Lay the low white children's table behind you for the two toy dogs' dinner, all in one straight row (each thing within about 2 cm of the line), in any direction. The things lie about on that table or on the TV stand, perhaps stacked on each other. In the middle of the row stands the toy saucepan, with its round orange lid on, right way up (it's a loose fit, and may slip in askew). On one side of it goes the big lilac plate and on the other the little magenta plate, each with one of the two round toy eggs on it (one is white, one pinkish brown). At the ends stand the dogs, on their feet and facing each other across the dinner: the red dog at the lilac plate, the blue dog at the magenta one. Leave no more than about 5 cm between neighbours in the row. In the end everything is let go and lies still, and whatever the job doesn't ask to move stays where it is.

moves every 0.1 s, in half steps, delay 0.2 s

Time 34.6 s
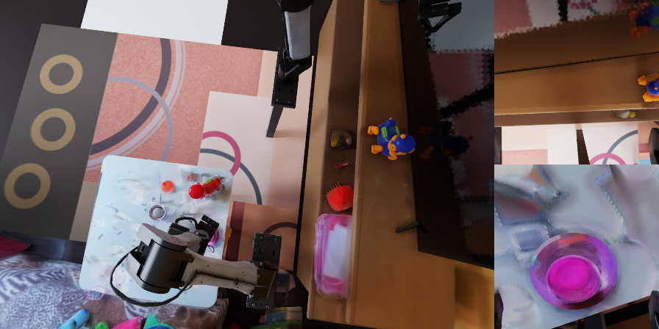C580 R455755226489599503551503586097 L602629358544590492486498401098

R533508481504474499500
R532508483501480496500
R526506486501486494500
R519502489499490494500
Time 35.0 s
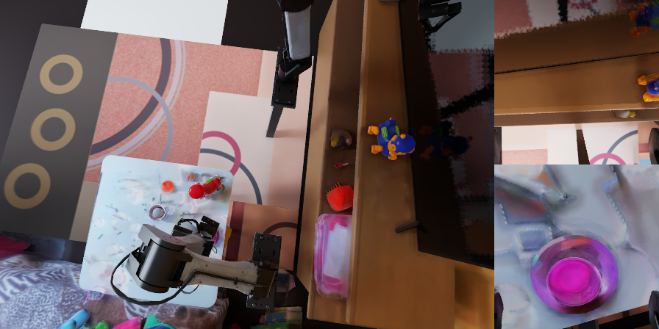C580 R456756225484599504544503590097 L602629358544590492486498401098

R517502489499492494500
R517502489499492494500
R517502489499494494500
R517502489499494496500
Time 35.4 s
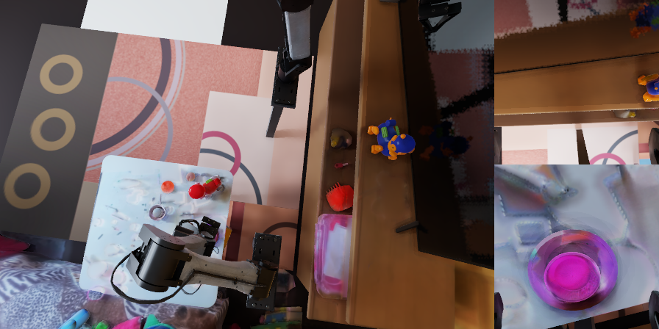C580 R456756225484599504542503591097 L602629358544590492486498401098

R513500492
R509500495
hold
hold
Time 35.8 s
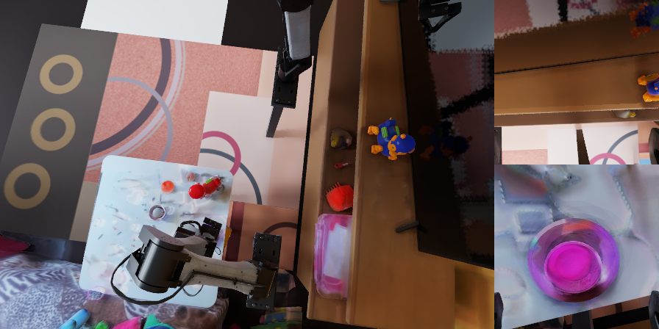C580 R459756224486599503540502592097 L602629358544590492486498401098

hold
R515524494499500494495
R530548487496500488495
R531542489496502490492
R500530500500502500492
